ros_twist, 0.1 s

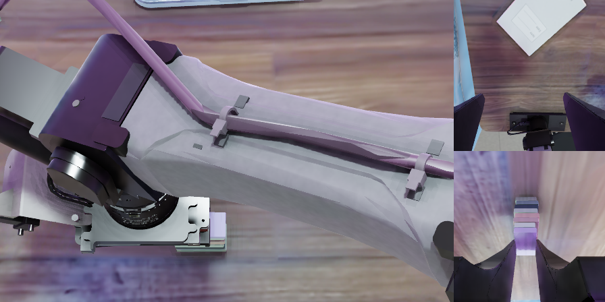R 167 -7 61, 0 -1 -100, 100 1 0, 21. L 274 359 306, 45 1 -89, 3 -100 0, 87. Camera 0 -28 708, 34 -1 -94, 1 -100 1

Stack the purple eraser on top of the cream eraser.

right_twist: {linear: {x: 0.000, y: 0.008, z: 0.023}, angular: {x: 0.05, y: -0.03, z: 0.03}}
right_gripper: {position: 0.037}
left_twist: {linear: {x: 0.000, y: 0.000, z: 0.000}, angular: {x: 0.00, y: 0.00, z: 0.00}}
left_gripper: {position: 0.087}
